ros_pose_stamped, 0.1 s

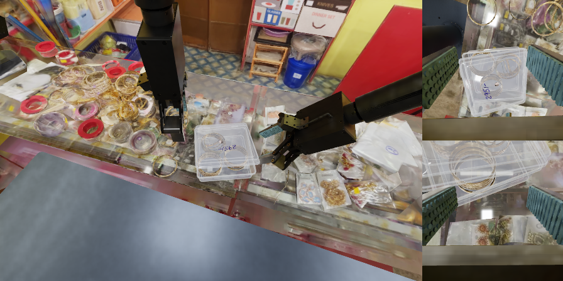R 399 -21 60, -2 58 -82, 100 3 0, 73. L 333 160 165, -1 -1 -100, 95 33 -1, 71. Base. Head 19 57. Camera 108 19 497, 52 17 -84, 32 -95 1
right_pose: {position: {x: 0.3989, y: -0.0207, z: 0.0596}, orientation: {x: -0.665, y: -0.683, z: -0.211, w: 0.216}}
right_gripper: {position: 0.0727}
left_pose: {position: {x: 0.3332, y: 0.1598, z: 0.1650}, orientation: {x: -0.580, y: -0.814, z: 0.006, w: 0.001}}
left_gripper: {position: 0.0707}
base: {forward: 0.0000, left: 0.0000, turn_left: 0.000}
head: {pan: 0.327, tilt: 0.998}

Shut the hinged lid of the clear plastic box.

right_pose: {position: {x: 0.3964, y: -0.0228, z: 0.0572}, orientation: {x: -0.666, y: -0.683, z: -0.210, w: 0.215}}
right_gripper: {position: 0.0741}
left_pose: {position: {x: 0.3332, y: 0.1598, z: 0.1650}, orientation: {x: -0.580, y: -0.815, z: 0.006, w: 0.000}}
left_gripper: {position: 0.0709}
head: {pan: 0.326, tilt: 0.997}
